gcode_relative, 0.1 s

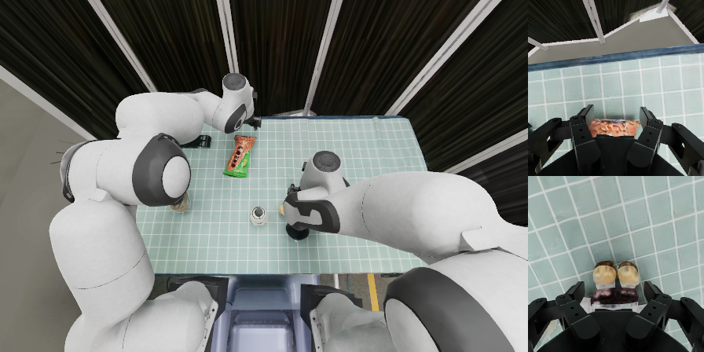R 389 -134 59, -2 -1 -100, -20 -98 2, 85. L 706 126 63, 20 -2 -98, -6 -100 1, 65. Camera 142 10 876, 38 3 -93, 7 -100 0

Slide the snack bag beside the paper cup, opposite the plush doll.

T1 G91 G1 X0.2 Y-0.1 Z14.2 A0.0 B0.0 C0.0 S84.5
T2 G91 G1 X-0.5 Y0.3 Z-6.5 A0.0 B0.2 C0.1 S65.3
